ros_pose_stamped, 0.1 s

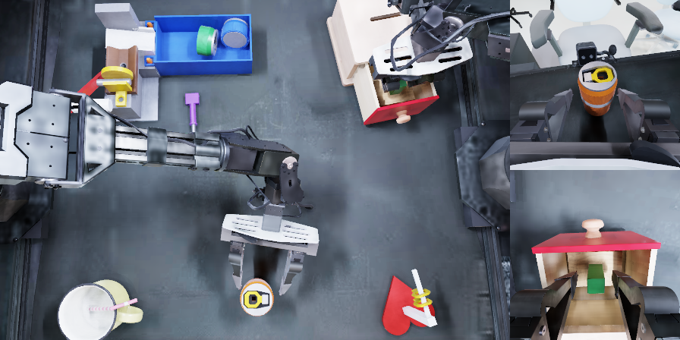R 161 -258 78, -1 0 -100, -15 99 0, 39. L -179 -4 69, -83 15 -54, 18 98 -1, 62. Camera -108 3 744, 18 0 -98, -2 -100 0
right_pose: {position: {x: 0.1610, y: -0.2585, z: 0.0779}, orientation: {x: 0.075, y: -0.997, z: -0.002, w: 0.003}}
right_gripper: {position: 0.0391}
left_pose: {position: {x: -0.1793, y: -0.0041, z: 0.0686}, orientation: {x: -0.080, y: -0.874, z: -0.040, w: 0.477}}
left_gripper: {position: 0.0619}

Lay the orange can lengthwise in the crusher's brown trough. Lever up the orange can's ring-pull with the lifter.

right_gripper: {position: 0.0399}
left_pose: {position: {x: -0.1932, y: 0.0012, z: 0.0573}, orientation: {x: -0.088, y: -0.871, z: -0.049, w: 0.481}}
left_gripper: {position: 0.0628}
